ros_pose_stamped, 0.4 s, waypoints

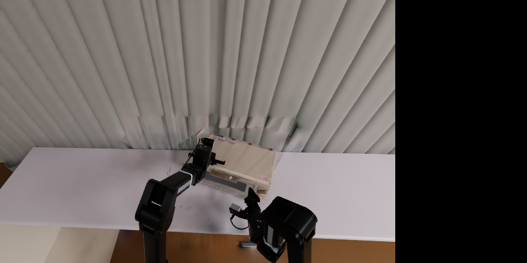R 315 -128 175, 99 -4 -10, -10 -19 -98, 43. L 501 46 215, 80 -27 -53, 32 95 0, 0. Camera -94 71 1005, 69 4 -73, 2 -100 -3
right_pose: {position: {x: 0.3152, y: -0.1278, z: 0.1747}, orientation: {x: -0.563, y: 0.481, z: -0.528, w: 0.415}}
right_gripper: {position: 0.0431}
left_pose: {position: {x: 0.5013, y: 0.0460, z: 0.2146}, orientation: {x: 0.142, y: 0.864, z: -0.079, w: 0.476}}
left_gripper: {position: 0.0000}

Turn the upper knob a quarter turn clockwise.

right_pose: {position: {x: 0.3051, y: -0.1539, z: 0.1557}, orientation: {x: -0.588, y: 0.475, z: -0.570, w: 0.323}}
right_gripper: {position: 0.0364}
left_pose: {position: {x: 0.4967, y: 0.0478, z: 0.2050}, orientation: {x: 0.144, y: 0.872, z: -0.074, w: 0.461}}
